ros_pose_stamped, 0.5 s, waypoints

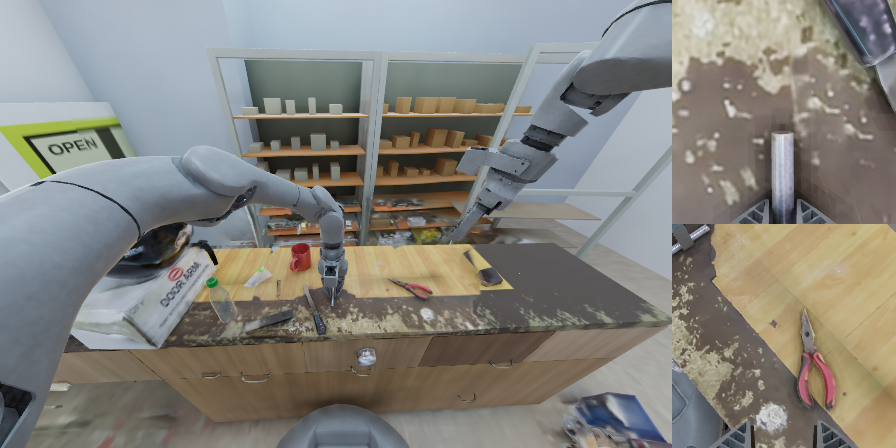R 471 -300 334, 17 20 -97, 76 -64 0, 32. L 524 34 15, 0 0 -100, 7 100 0, 11. Base. Camera 48 27 636, 84 -1 -54, -1 -100 0
right_pose: {position: {x: 0.4712, y: -0.3001, z: 0.3342}, orientation: {x: -0.899, y: -0.418, z: -0.119, w: 0.056}}
right_gripper: {position: 0.0320}
left_pose: {position: {x: 0.5242, y: 0.0345, z: 0.0152}, orientation: {x: -0.033, y: -0.999, z: 0.001, w: 0.001}}
left_gripper: {position: 0.0109}
base: {forward: 0.0000, left: 0.0000, turn_left: 0.000}

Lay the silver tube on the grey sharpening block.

right_pose: {position: {x: 0.4710, y: -0.3001, z: 0.3343}, orientation: {x: -0.901, y: -0.415, z: -0.115, w: 0.058}}
right_gripper: {position: 0.0335}
left_pose: {position: {x: 0.5224, y: 0.0371, z: 0.0301}, orientation: {x: -0.033, y: -0.999, z: 0.001, w: 0.000}}
left_gripper: {position: 0.0000}
base: {forward: 0.0000, left: 0.0000, turn_left: 0.001}
